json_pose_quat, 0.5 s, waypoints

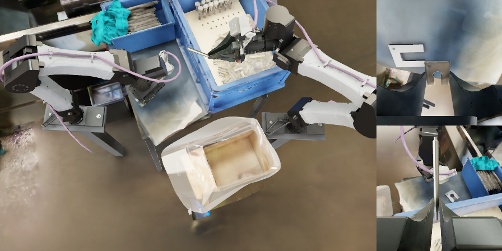R 133 -80 251, -14 98 -13, 98 15 11, 8. L 69 145 50, 15 -18 -97, -72 -69 2, 39. Camera -294 -30 1024, 26 1 -97, 4 -100 0
{"right": {"position": [0.133, -0.080, 0.251], "rotation": [0.472, -0.461, -0.594, -0.461], "gripper": 0.008}, "left": {"position": [0.069, 0.145, 0.050], "rotation": [0.055, 0.914, -0.387, 0.104], "gripper": 0.039}}

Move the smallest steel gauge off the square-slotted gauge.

{"right": {"rotation": [0.470, -0.461, -0.594, -0.463], "gripper": 0.000}, "left": {"position": [0.051, 0.132, 0.032], "rotation": [0.051, 0.921, -0.370, 0.112], "gripper": 0.000}}
